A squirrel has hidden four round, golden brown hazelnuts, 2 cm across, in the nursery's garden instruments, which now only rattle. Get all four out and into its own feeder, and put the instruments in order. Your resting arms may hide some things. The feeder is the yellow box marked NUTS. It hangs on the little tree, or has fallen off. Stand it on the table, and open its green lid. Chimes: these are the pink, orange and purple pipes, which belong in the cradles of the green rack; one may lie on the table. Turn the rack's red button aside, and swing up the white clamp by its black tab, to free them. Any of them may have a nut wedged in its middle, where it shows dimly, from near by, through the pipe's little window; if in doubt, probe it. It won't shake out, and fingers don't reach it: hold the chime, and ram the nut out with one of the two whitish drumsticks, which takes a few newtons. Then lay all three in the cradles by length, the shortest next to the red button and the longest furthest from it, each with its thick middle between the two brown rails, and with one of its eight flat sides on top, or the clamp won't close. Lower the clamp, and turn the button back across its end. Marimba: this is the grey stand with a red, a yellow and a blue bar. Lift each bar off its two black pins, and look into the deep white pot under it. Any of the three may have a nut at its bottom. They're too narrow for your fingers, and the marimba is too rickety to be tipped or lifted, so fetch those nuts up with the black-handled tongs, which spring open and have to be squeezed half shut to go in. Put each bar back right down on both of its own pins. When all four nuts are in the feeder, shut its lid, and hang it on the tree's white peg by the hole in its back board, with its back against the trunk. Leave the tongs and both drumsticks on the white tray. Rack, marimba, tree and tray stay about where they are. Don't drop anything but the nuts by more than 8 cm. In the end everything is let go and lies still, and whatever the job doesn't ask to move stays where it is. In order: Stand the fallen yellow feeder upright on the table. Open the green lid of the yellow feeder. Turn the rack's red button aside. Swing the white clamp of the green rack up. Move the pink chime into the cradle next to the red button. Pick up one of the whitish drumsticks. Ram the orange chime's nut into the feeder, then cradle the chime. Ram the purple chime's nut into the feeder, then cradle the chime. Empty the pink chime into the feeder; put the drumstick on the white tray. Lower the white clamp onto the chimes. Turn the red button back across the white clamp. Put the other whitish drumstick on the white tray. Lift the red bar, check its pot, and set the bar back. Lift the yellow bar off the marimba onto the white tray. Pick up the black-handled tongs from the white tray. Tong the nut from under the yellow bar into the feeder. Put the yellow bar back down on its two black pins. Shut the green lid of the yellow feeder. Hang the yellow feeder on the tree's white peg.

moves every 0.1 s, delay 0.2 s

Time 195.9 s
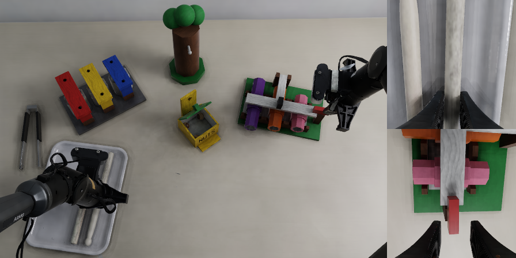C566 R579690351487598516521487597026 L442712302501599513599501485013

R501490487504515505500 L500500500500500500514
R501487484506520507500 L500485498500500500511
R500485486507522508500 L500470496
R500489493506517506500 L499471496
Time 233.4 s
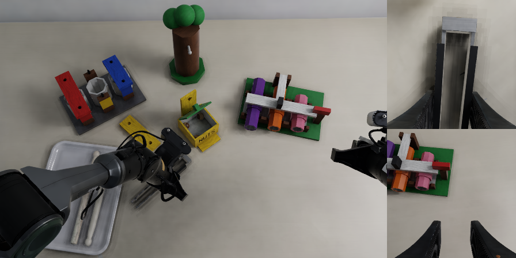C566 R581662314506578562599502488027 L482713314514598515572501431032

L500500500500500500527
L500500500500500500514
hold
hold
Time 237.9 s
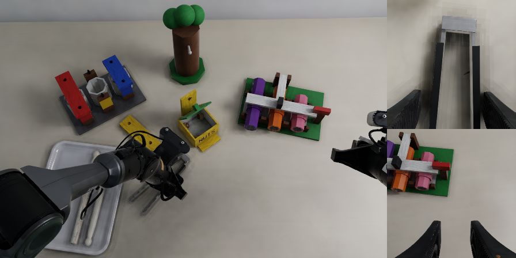C566 R581662314506578562599501488027 L481714315513598515574501432058

L501500499500500500472
L501500499500500500472
L501500500500500500485
hold
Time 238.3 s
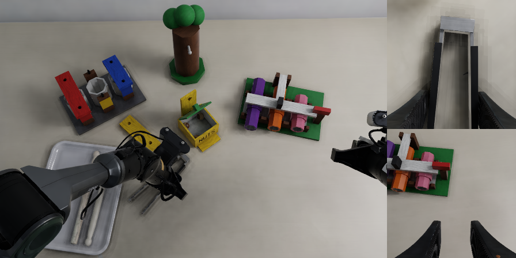C566 R581662314506578562599501488027 L481714315513598515574500432033

hold
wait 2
L499486500
L498471501
L499468498500506500500
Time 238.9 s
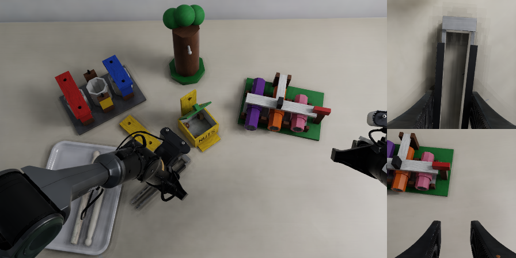C566 R581662314506578562599501488027 L481713314513598515574500433032

L501468498501513500500
L503479497501520500500
L504487496501523500500
L504491496501524500500
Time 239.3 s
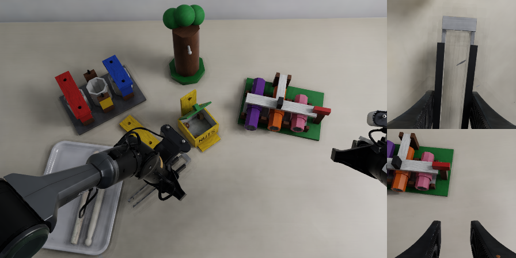C566 R581662314506578562599501488027 L482706313514598513566500425032

L503492496501524500500
L503491496501524499500
L504491496501524499500
L504491496501524499500
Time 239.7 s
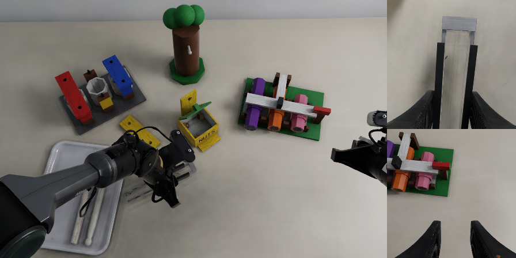C566 R581662314506578562599501488027 L483706310516598508544500410032

L504492496502525499500
L504492495501525499500
L503493495501525499500
L504493495501524499500
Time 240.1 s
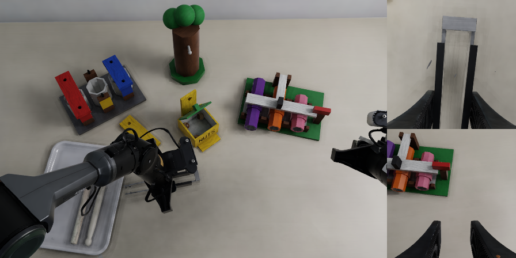C566 R581662314506578562599501488027 L484705308519598504518500402032

L504494494501524499500
L504494494500525500500
L503495493500525500500
L503495492499525500500
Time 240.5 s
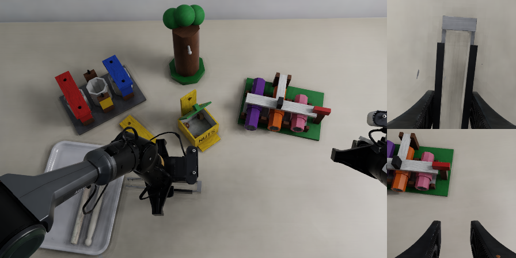C566 R581662314506578562599501488027 L485705306520598500492501400032

L503496492499525500500
L503504494499520500500
L502511495499515500500
L502514496499511500500
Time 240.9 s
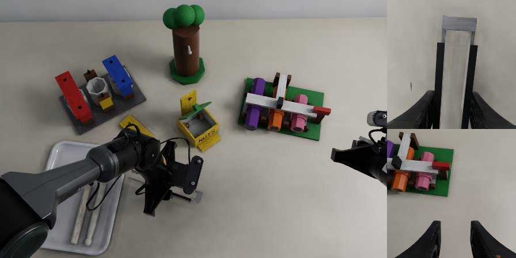C566 R581662314506578562599501488027 L486705304519598494465501406032

L502510497500507499500
L502509499500504499500
L501508499
L501509499
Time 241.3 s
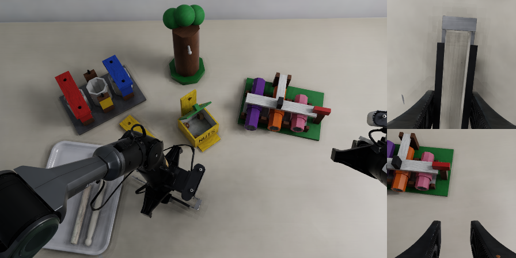C566 R581662314506578562599501488027 L486709303518598492459500409032

L500509498
L500508499
L500508499
L501505499
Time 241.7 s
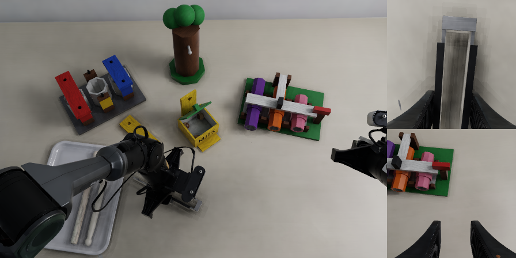C566 R581662314506578562599501488027 L486712303518598492459500409032

L500503498
hold
hold
hold
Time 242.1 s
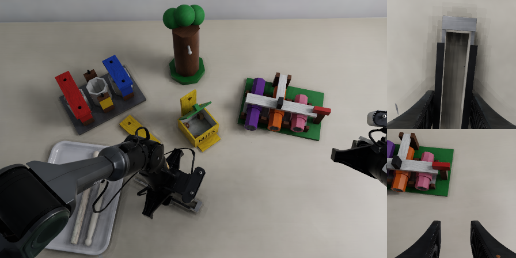C566 R581662314506578562599501488027 L486713303518598492459500409032

hold
hold
hold
hold
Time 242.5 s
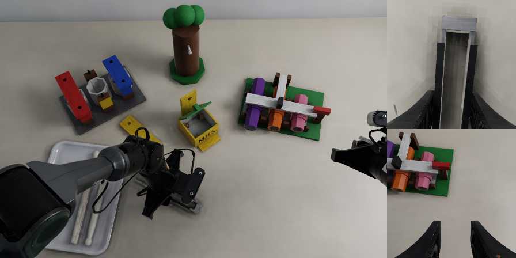C566 R581662314506578562599501488027 L486713303519598491458500409032

L500499500500500500527
L500499500500500500527
L500499500500500500514
hold
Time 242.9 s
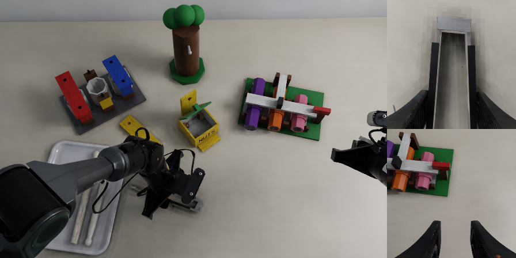C566 R581662314506578562599501488027 L486713303519598491458500409057

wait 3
L498487502
L495475503
L492467504
L490463505
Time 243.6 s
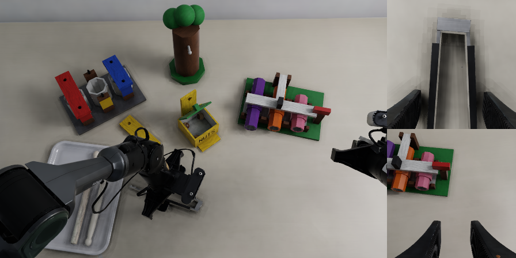C566 R581662314506578562599501488027 L486711302519598491457500410058

L491475505
L493486504
L496495503
L497497503
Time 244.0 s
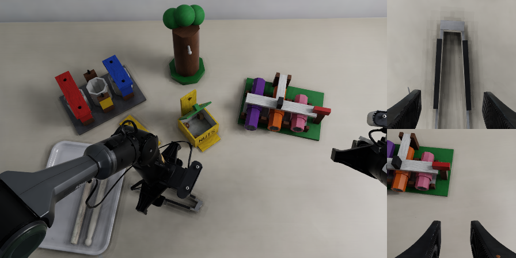C566 R581662314506578562599501488027 L484702303519598491457500410058

L498497503
L497497503
L498497503
L499498502
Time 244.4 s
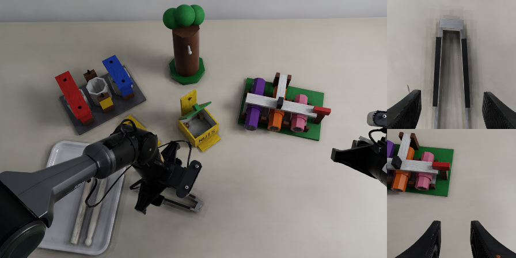C566 R581662314506578562599501488027 L484702303519598491457500410058

hold
hold
hold
L502510499
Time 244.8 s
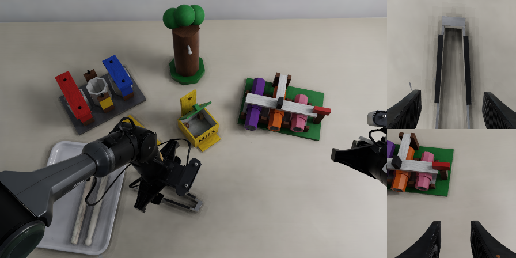C566 R581662314506578562599501488027 L484702304519598491457500410058

L504518498501499500500
L504518498
L504521497
L504521495
L504521495499499500500
L504519495
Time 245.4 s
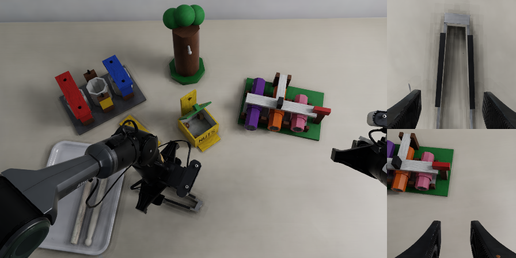C566 R581662314506578562599501488027 L484707304519598493459501409058

L503515495
L503514495
L503514495
L503515495
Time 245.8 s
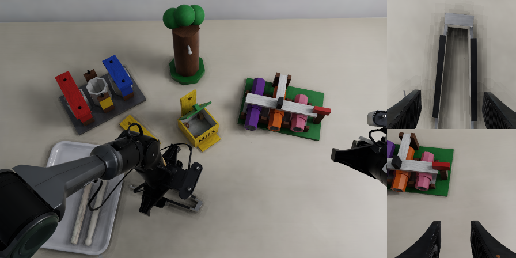C566 R581662314506578562599501488027 L485709304519598493460501408058

L503516495
L502513495
L501510496
L500508496
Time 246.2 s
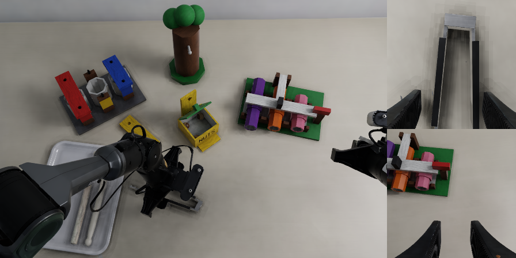C566 R581662314506578562599501488027 L486712304519598493460501408058

L501507496
L501507496
L501507496
L500506496
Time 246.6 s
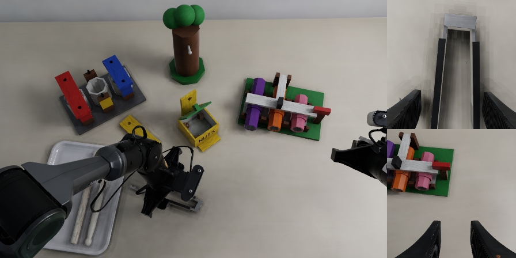C566 R581662314506578562599501488027 L486712304519598493460501408058

L500504497
L500502499
hold
hold
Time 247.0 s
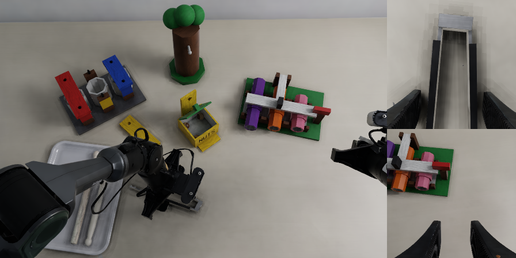C566 R581662314506578562599501488027 L486714303519598492460500409058

hold
L500500500500499500472
L500500500500499500472
L500500500500499500485
hold
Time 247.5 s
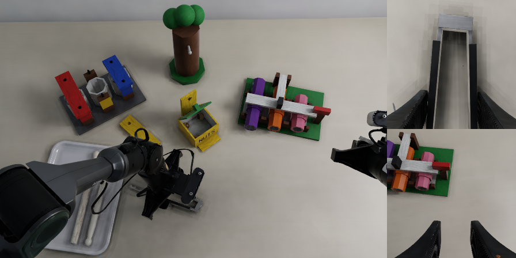C566 R581662314506578562599501488027 L486714303519598492460500409032

hold
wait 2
L499486500
L499473500
L501468501500505500500
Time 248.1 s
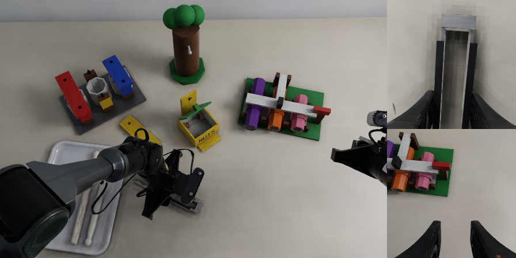C566 R581662314506578562599501488027 L486713303519598492460500408032

L504468501500512500500
L506478503501518500500
L507485503501522500500
L507490503501524501500
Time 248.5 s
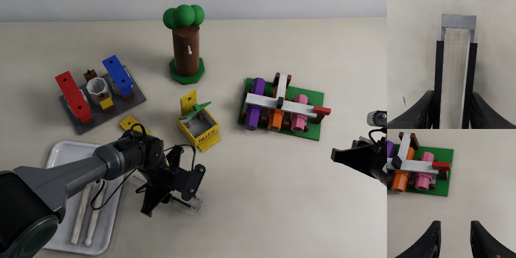C566 R581662314506578562599501488027 L487706303518598490454500411032

L507494502501524501500
L506497501501524501500
L506497502500524501500
L505504502500520501500
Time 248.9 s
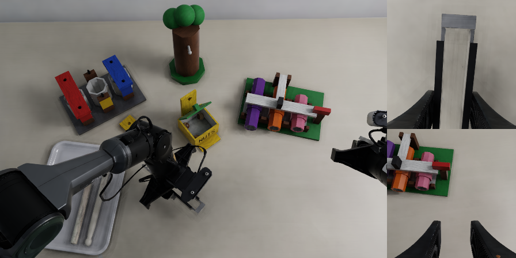C566 R581662314506578562599501488027 L490704304516598487434501425032

L503511501500514501500
L501514501500510501500
L502512502501507501500
L502510503501504500500
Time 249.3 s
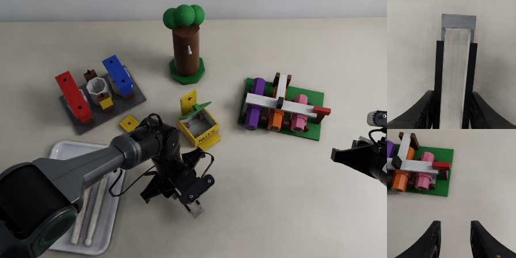C566 R581662314506578562599501488027 L491708303513598484422500438032

L502508503
L501507503
L501507502
L500508501
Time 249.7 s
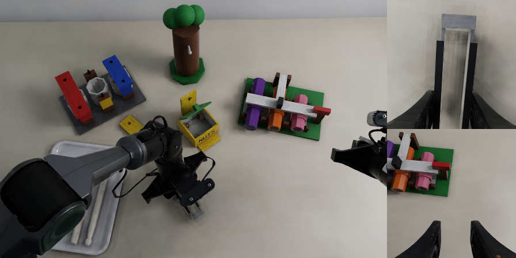C566 R581662314506578562599501488027 L491711304512598484420500440032

L500507501
L500504500
hold
hold
